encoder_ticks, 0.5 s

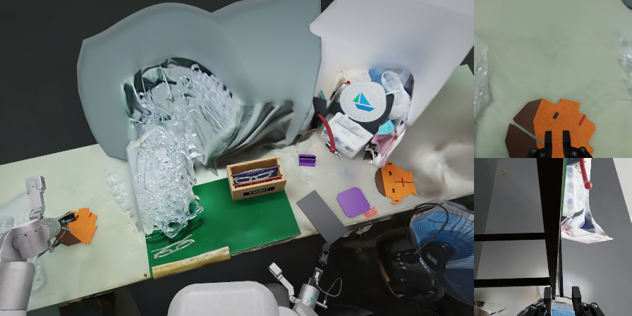R joints -33 19 -29 -90 -38 45 -63, 272 -313 1, 87 -49 0, 0 0 100, 23. L joints 18 68 -17 -98 -97 56 32, 411 523 86, 48 13 -87, 27 -96 1, 12. Camera 73 -12 1133, 44 -2 -90, -6 -100 -1
1673,2259,1713,1028,1616,2562,1337,23,2252,2823,1859,929,947,2689,2407,12

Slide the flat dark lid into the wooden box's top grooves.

1690,2255,1737,1030,1593,2560,1381,24,2252,2823,1859,929,947,2689,2407,11
